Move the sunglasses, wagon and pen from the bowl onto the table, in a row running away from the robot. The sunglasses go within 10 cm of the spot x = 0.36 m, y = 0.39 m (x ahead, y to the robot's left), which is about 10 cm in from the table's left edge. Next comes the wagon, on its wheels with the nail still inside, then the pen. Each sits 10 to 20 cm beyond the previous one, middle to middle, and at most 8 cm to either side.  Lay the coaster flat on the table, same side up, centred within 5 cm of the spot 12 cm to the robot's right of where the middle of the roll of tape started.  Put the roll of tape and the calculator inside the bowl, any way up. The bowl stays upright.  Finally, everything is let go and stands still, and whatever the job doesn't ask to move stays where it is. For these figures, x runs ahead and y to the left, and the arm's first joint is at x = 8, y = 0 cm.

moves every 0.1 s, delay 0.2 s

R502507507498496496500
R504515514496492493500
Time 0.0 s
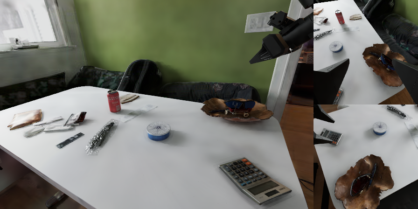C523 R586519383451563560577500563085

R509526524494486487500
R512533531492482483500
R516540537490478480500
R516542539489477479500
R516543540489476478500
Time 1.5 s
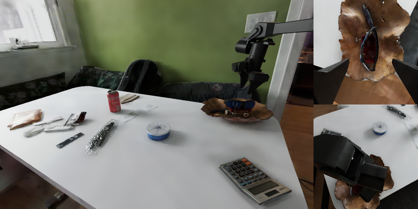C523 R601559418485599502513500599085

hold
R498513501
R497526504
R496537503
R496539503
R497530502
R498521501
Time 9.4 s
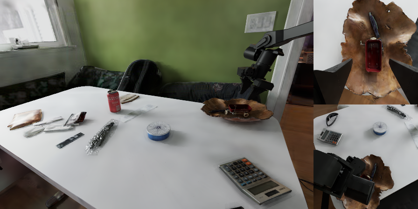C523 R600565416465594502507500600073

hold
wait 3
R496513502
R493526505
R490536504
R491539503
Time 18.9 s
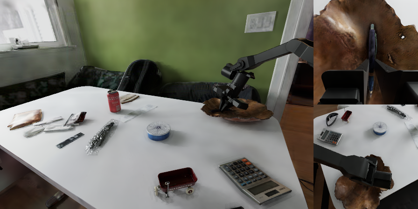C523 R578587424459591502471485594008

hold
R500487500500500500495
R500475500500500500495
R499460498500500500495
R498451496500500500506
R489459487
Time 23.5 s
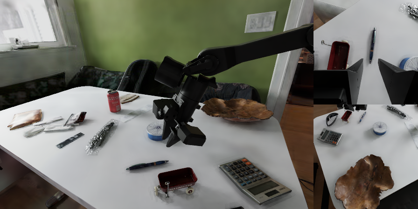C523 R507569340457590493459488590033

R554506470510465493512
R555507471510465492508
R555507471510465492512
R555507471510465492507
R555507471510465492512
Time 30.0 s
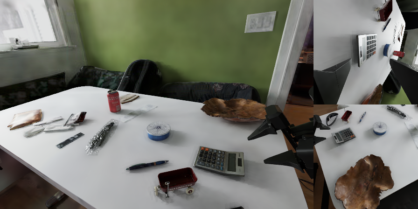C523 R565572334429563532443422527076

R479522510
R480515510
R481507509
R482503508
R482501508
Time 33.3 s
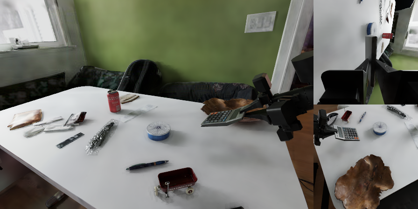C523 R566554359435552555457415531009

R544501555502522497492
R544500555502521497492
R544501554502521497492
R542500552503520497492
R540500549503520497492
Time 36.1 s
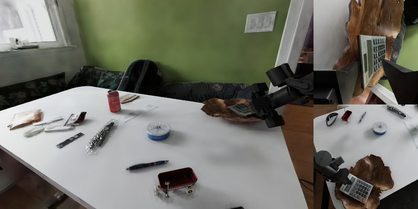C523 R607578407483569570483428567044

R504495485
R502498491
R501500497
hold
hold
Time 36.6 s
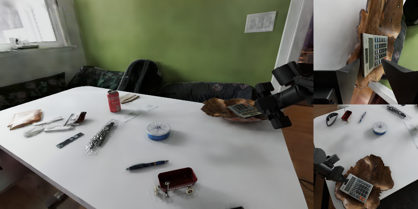C523 R608576401482570569484428568044

hold
R500489500
R500477500
R499462499
R497455497
R486463494500497500500
R475475491499493500500
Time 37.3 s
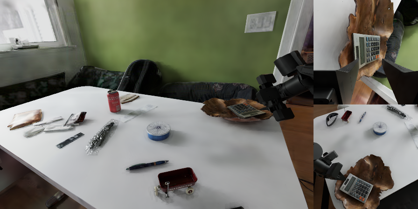C523 R607565401482570569484429568044

R457490487499487499500
R444498484499484499500
R435504481499482499500
R433503481500482500500
R432503481500482500500
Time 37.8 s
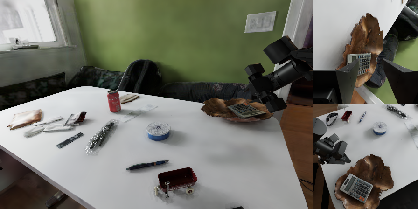C523 R588557395470571564471429564044

R432502480499481500500
R432502480499481499505
R432503480500481499505
R432503480500481499505
R432502480499481499500
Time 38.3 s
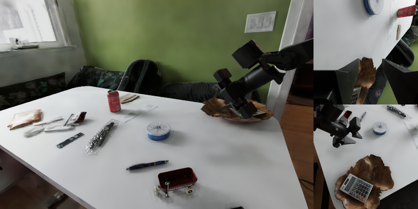C523 R554558386452571551452430553046

R436503482499482500500
R441505483499483500500
R453517492499489497500
R463526500498494495500
R477529504497498495500
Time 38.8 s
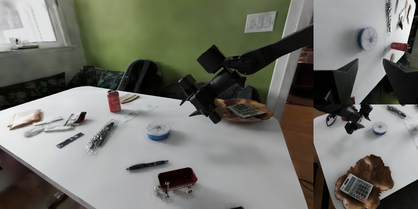C523 R522561378440572534437431537048

R485524504498499496500
R493513503
R498505501
hold
hold
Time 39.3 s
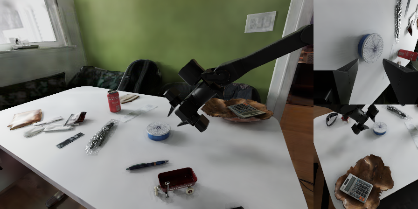C523 R513571379444577530432436536048

R494509503497500496500
R487520506495500492500
R484526509495500490500
R483528508495500489500
R487522507496500493500
R491517505
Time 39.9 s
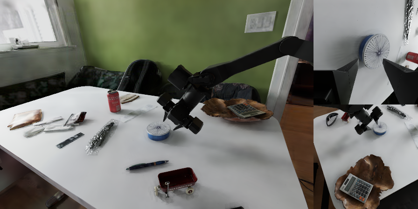C523 R508579382452584525426446540048

R495513503
R498510501
R499507500501500501500
R499506501501500502500
R499504500502500504492
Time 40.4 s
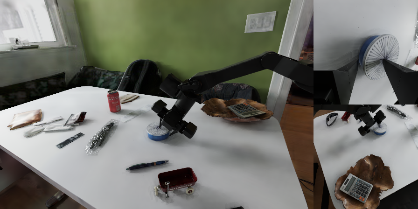C523 R505586383456587523424450541048

R499503500503500505492
R498503501504500508488
R498504501505500509500
R498502501505500510491
R499499501505500510494
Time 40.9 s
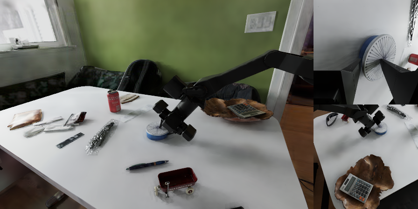C523 R503586384447580528430440538036

R500489500504500508491
R501480500503500505493
R499473501504500506487
R497472502505500509492
R496476503505500511491
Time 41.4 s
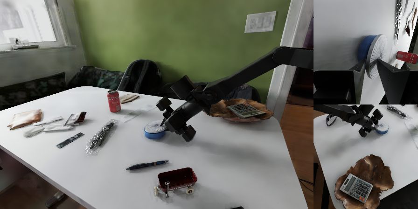C523 R503581384436569533439428533019

R495479502505500511495
R497488502503500506491
R500497500501500502493
R501500500500500500494
R500499501500500500494
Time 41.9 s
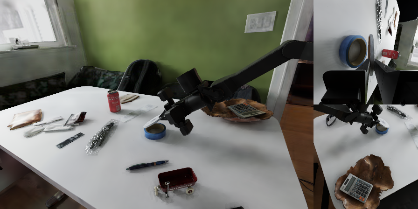C523 R500571385427557538450418527007

hold
hold
hold
R501502500
hold
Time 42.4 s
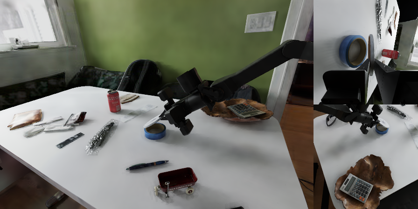C523 R501571385427557538450418527006

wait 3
R505493504
R511487509
R521486517500503499494
R529493522499506498494
R537500528498509496494
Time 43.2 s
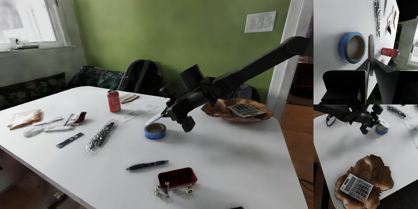C523 R504568388427557538450418528006

R542504533497511496494
R537507528497510496494
R530508522498509497494
R516515512499505498494
R507523506
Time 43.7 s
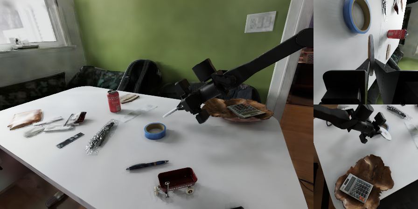C523 R522569401437563546450422538006

R502522503
R500518500
R500508500
R500502500
hold
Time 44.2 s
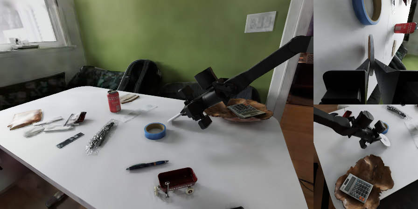C523 R525577404440564548450423540006

hold
R500502500500500500514
R501504499500500500507
R504508497500500499519
R506511495499500499506
R505513496498500498517
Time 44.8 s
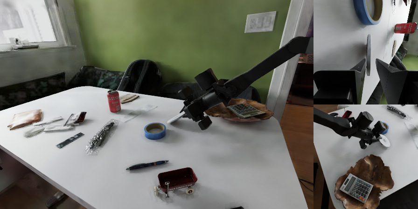C523 R525578403440564548450423540018

R503511497497500497506
R502512498497500496513
R501513498497499496508
R504509497498500497508
R508507494
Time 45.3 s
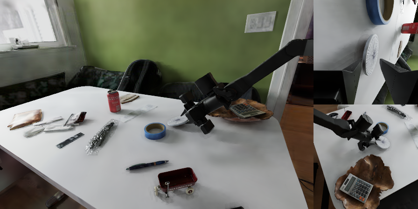C523 R527583402443568545447427543039

R510503492
R511500492
R506500494
R503501498
hold
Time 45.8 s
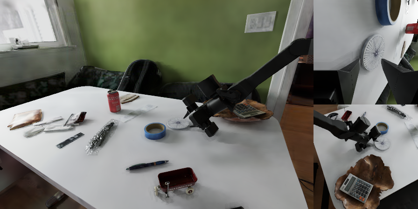C523 R531585399444570544446428544042

hold
R501489500
R501476499
R498465497498501501500
R495461495496503502500
R485475490488510506500
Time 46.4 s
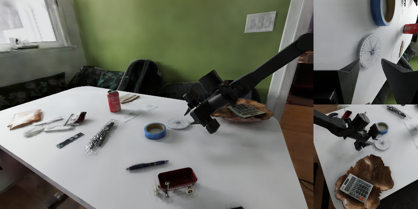C523 R531579398444570544446429544042

R476488486481517510500
R469498482475522513500
R466500480473524514500
R463500480473524514495
R464501480473524514495
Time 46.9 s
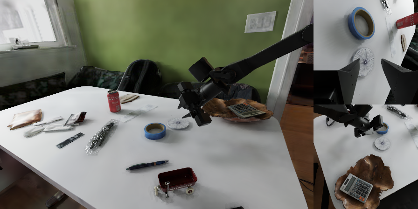C523 R521570393444573539471438573042

R464500480474524514494
R464501480473524514500
R466500482475522513500
R468500482476521513500
R476500487482515509500
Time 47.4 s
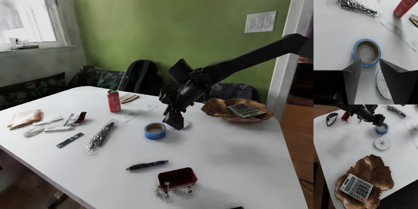C523 R503571384441574531520476595035

R484500491488511506500
R493501497494505503500
R498501499
hold
hold
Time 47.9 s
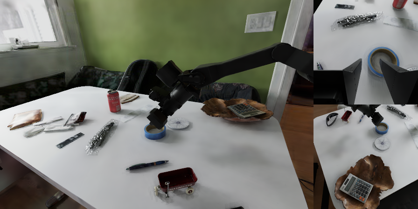C523 R494571379438573527541501591035

hold
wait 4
R496513501
R492524503
R489534505
R488535505
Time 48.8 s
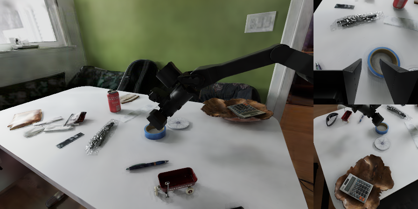C523 R494574380437573527541501591035

R491526504
R494519503
R496507502501500500471
R498503501501500500471
R500500500500500500485
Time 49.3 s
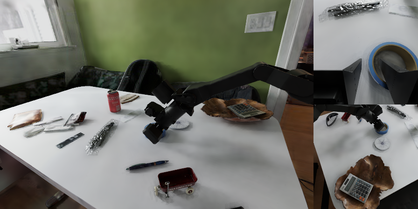C523 R490587381438573527541501591028

hold
hold
hold
R502490499500500500491
R504479498500500500491
R510463497500500500491
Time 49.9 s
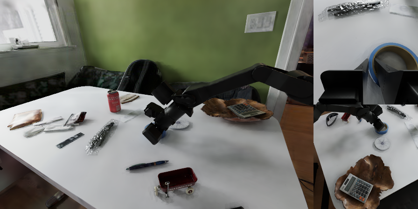C523 R490587381438573527540501591010

R514452498
R524456504500503501491
R532466510500506501491
R544483521499510502491
R551494527499513502491
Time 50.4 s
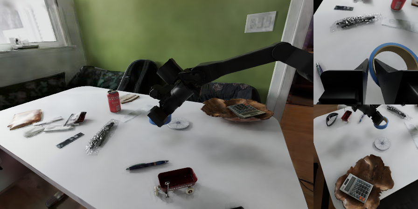C523 R497569381438573528542501591010

R557501534499515502491
R558502534498515502491
R559501534499514503491
R559501533499514503491
R559501534499514502491
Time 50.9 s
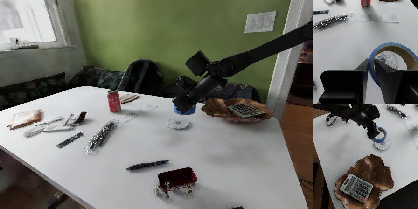C523 R524566395443572541562504579010

R558501534498515503491
R558501534499515503491
R559501533499515503491
R552501530499513502491
R545503526499511502491
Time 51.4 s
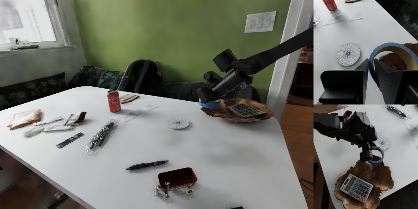C523 R554566411452570553579508560010

R530514518499507501491
R519525512499504501491
R508530505
R503529502
R500521500
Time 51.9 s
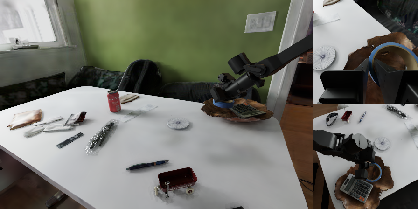C523 R571573421458570558587511548010

R500514501
R501509499500501500516
R502506499500501500516
R501505499499500499515
hold
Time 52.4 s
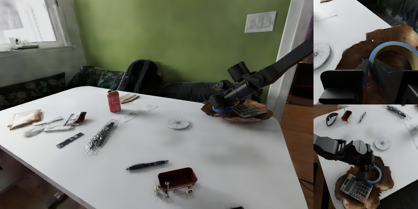C523 R571579421458569559587511549019

hold
hold
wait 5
R501490500
R502481500
R505465497500500500505
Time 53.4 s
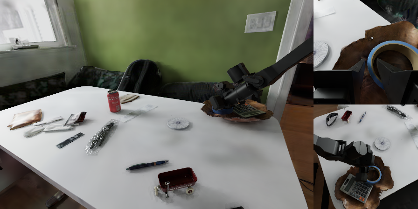C523 R572580421458570559587511548024

R508456494500500499505
R512451484501498496519
R515450476502496494516
R515456474501495493520
R512461477501496494509
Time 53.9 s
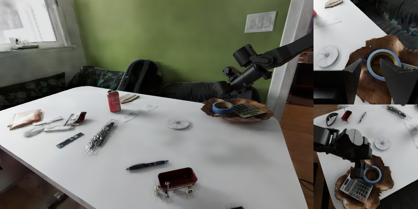C523 R575561417459571558586508550041

R509472483501497496512
R507480488501498497500
R503491494
R502497499
hold
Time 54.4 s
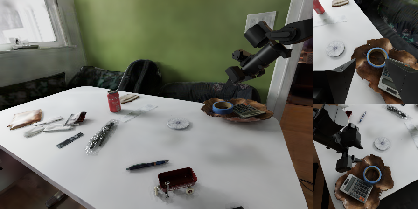C523 R580546408462573557584501555058

hold
hold
hold
hold
hold
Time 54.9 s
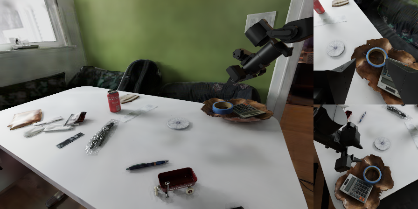C523 R580545408462573557584501555058

hold
hold
hold
hold
hold
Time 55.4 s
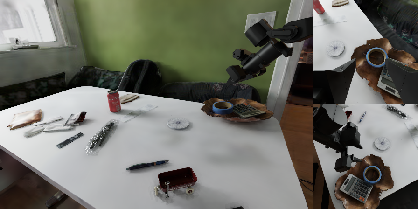C523 R580545408462573557584501555058

hold
hold
hold
hold
hold
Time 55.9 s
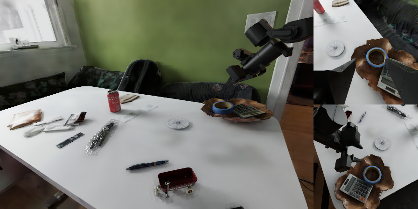C523 R580545408462573557584501555058

done
